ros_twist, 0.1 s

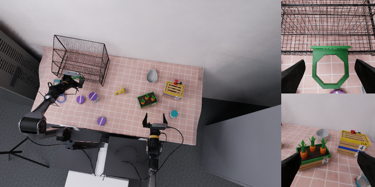R 185 -282 166, 96 6 -26, 9 -99 12, 100. L 355 289 125, 57 -3 -82, -6 -100 0, 91. Camera -6 -209 1212, 29 4 -96, 14 -99 1

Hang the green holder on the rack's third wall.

right_twist: {linear: {x: 0.000, y: 0.000, z: 0.000}, angular: {x: 0.00, y: 0.00, z: 0.00}}
right_gripper: {position: 0.100}
left_twist: {linear: {x: 0.000, y: 0.000, z: 0.000}, angular: {x: 0.00, y: 0.00, z: 0.00}}
left_gripper: {position: 0.090}
